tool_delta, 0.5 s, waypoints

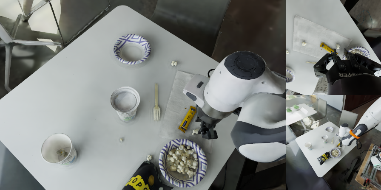R 189 694 244, 1 100 0, 9 0 -100, 37. Camera 765, 0 89 45, 100 -1 0

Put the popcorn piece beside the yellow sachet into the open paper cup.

R502497554501500494501
